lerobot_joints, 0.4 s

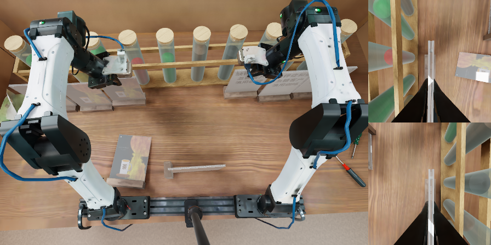R joints -1 123 121 -87 -23 -96, 417 -200 199, 3 39 -92, 100 5 6, 6. L joints 6 117 112 -85 21 95, 394 237 198, 5 -36 -93, -100 -4 -4, 6. Camera 62 27 786, 31 -1 -95, -2 -100 0
{"right_j1.pos": -1.1, "right_j2.pos": 123.0, "right_j3.pos": 121.3, "right_j4.pos": -87.3, "right_j5.pos": -22.8, "right_j6.pos": -95.5, "right_grip.pos": 7, "left_j1.pos": 5.7, "left_j2.pos": 116.9, "left_j3.pos": 112.3, "left_j4.pos": -85.1, "left_j5.pos": 21.2, "left_j6.pos": 95.3, "left_grip.pos": 6}

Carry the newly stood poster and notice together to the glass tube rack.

{"right_j1.pos": -1.0, "right_j2.pos": 125.7, "right_j3.pos": 119.8, "right_j4.pos": -86.2, "right_j5.pos": -23.1, "right_j6.pos": -95.0, "right_grip.pos": 0, "left_j1.pos": 5.8, "left_j2.pos": 119.3, "left_j3.pos": 110.5, "left_j4.pos": -83.1, "left_j5.pos": 21.8, "left_j6.pos": 95.4, "left_grip.pos": 0}
